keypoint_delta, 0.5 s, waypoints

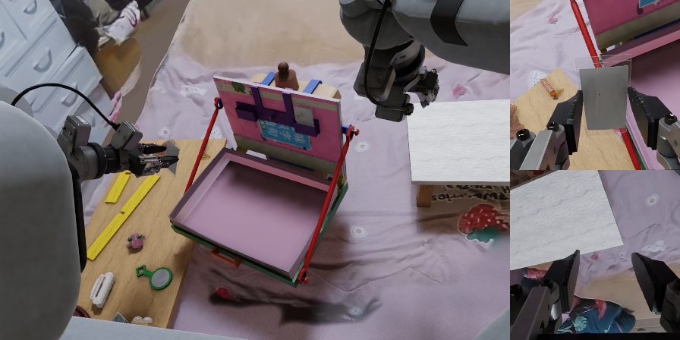R 176 500 557, 26 86 43, -86 0 51, 48. L -324 576 596, 46 66 60, 68 17 -71, 38. Camera 860, -16 74 66, 98 22 0

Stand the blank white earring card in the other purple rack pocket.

R500500500504500498496500502 L651469540489385588534405526
